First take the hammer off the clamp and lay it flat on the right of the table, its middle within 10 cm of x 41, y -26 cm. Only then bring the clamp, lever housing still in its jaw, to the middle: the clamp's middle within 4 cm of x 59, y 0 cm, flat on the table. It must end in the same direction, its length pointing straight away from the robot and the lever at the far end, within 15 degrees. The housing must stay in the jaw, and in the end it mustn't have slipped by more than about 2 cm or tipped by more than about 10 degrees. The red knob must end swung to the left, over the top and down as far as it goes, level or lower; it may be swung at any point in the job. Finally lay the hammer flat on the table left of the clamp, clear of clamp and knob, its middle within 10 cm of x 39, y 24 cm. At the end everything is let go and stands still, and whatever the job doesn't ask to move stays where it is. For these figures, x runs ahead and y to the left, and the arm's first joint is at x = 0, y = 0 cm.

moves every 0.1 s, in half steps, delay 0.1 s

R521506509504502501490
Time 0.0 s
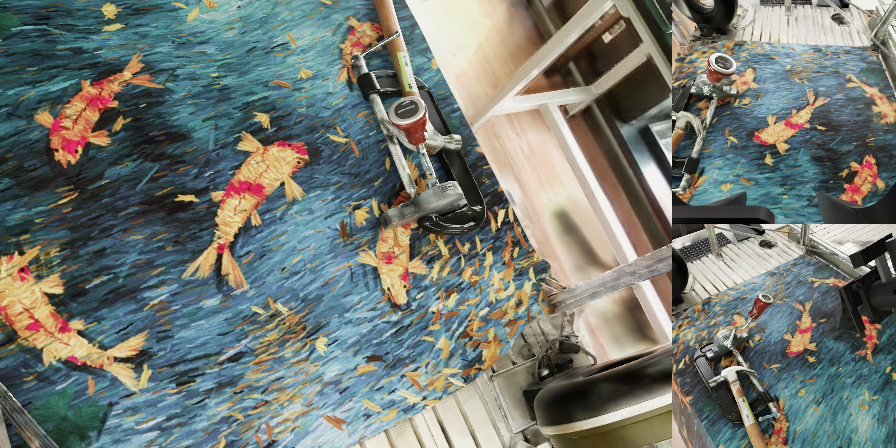C557 R534636396532571437411499454074

R540512521507504502490
R579526538516508504500
R601544551523516509500
R617558555528522512500
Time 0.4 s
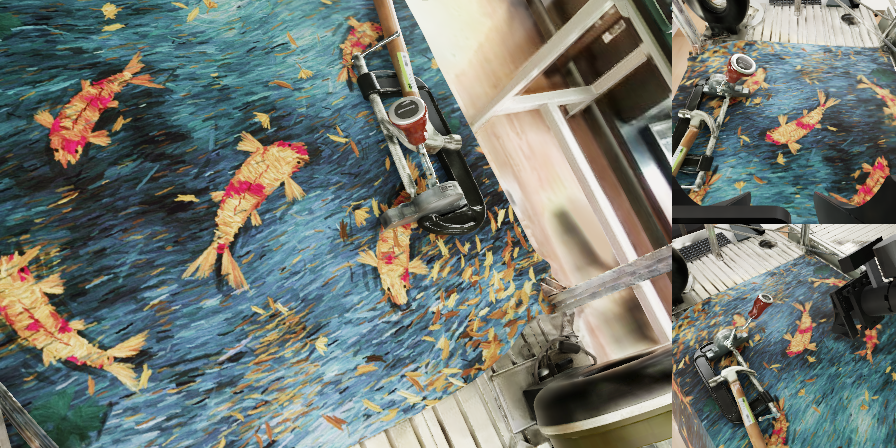C557 R546637402533574441413500451064

R617560555528528512500
R618556553525532510500
R620552553523532509500
R625552554523532509500
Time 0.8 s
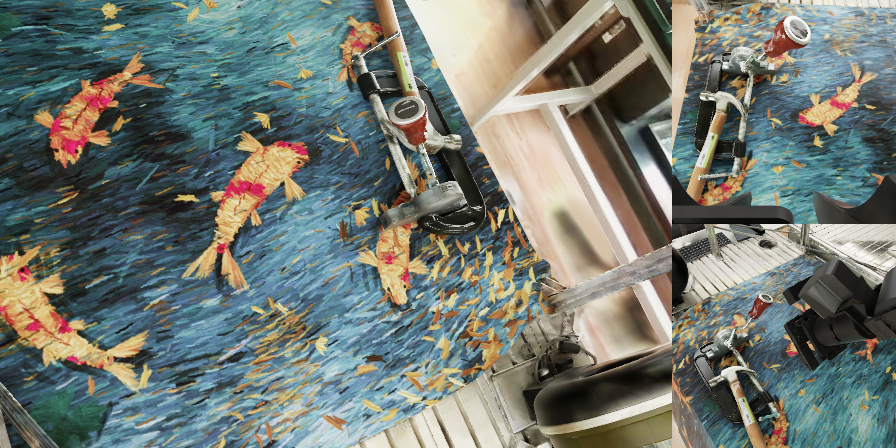C557 R567644414523584452410500457064

R627556555523530509500
R628560553520530507500
R627566553520528507500
R607572539516522506500
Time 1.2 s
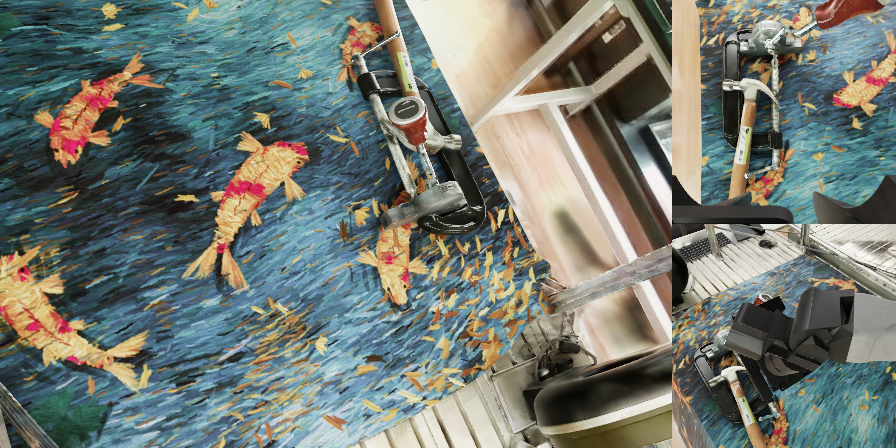C557 R589651423514591460406500466064

R591576525511518503500
R557568515507512504500
R537560509506508507500
R518544508504506507500
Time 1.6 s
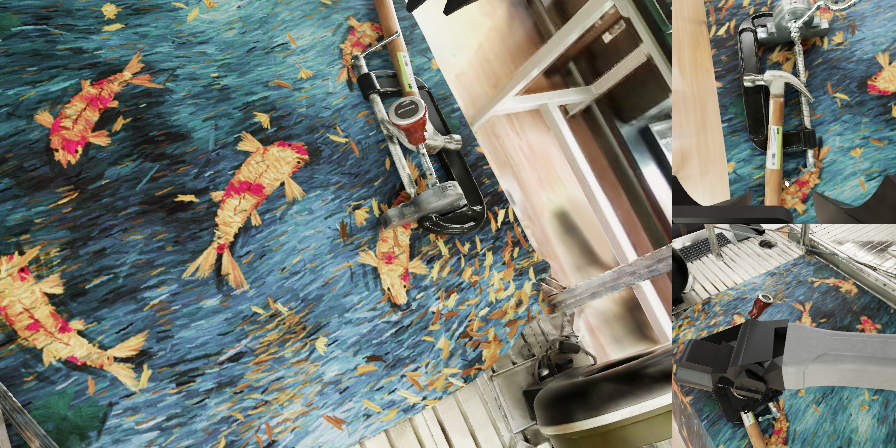C557 R601659426513592463404502472064

R508534508504504507500
R500530508502502508500
R498530509502500508500
R496530509502500510500
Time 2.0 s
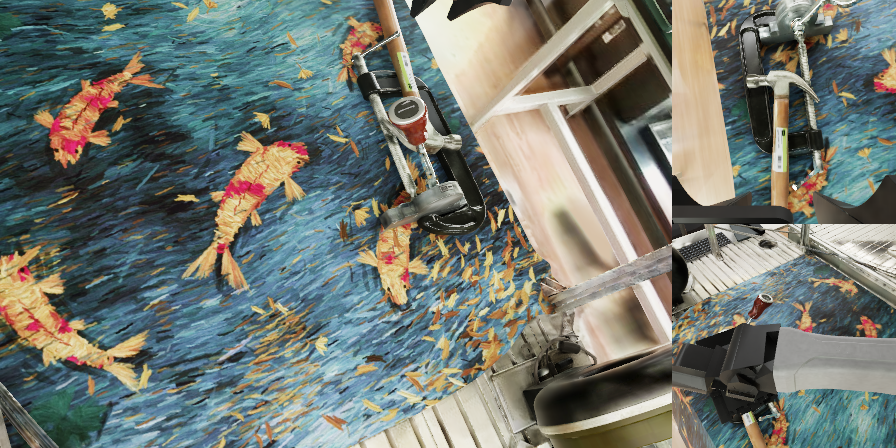C557 R603659426513592463404503474064

R496530509502500510500
R496530507502500510500
R495524503502500508500
R494512501
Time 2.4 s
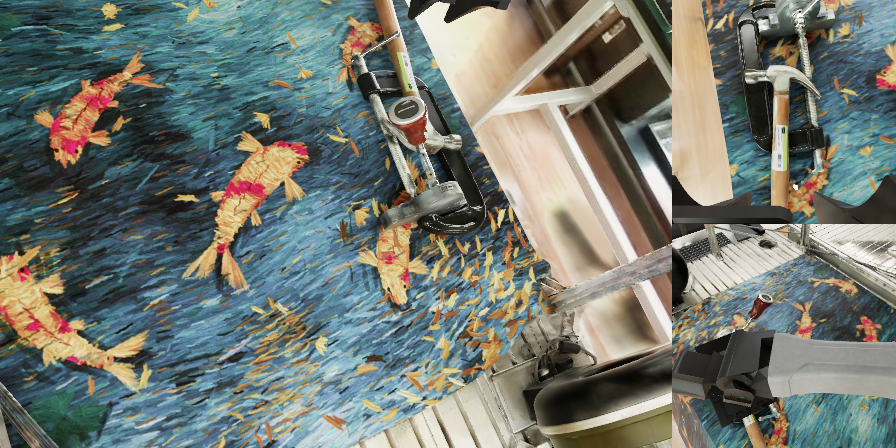C557 R603663427510593464404500474064

R496502499
R496502499
hold
hold
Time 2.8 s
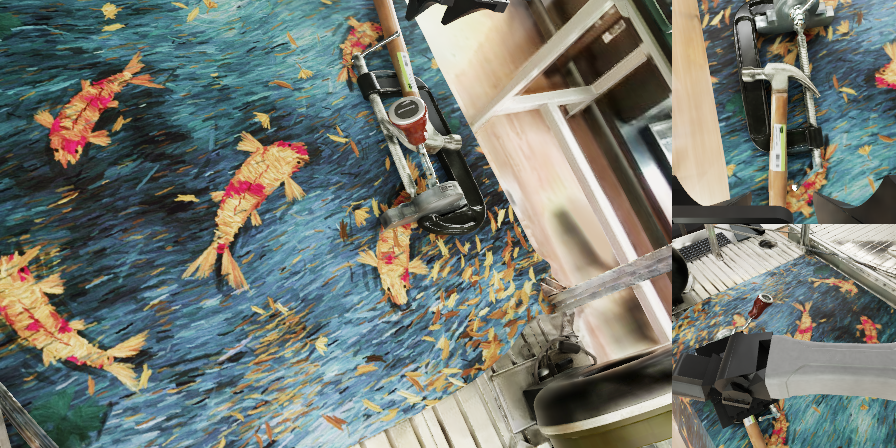C557 R603663427509593464403499474064

hold
R504518493
R509536485
R517566475498502500500
R515590469
R505594470500502506500
R499584469500502506500
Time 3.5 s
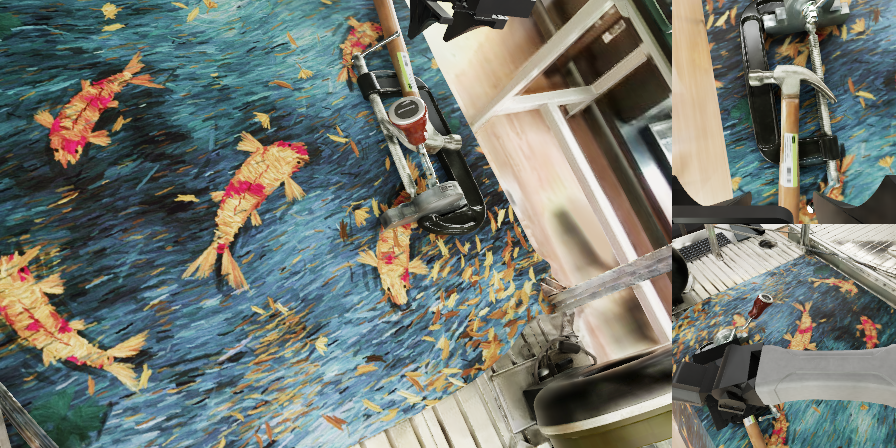C557 R608674424511592462403501474064

R492566467
R494558467
R490552469
R487548474
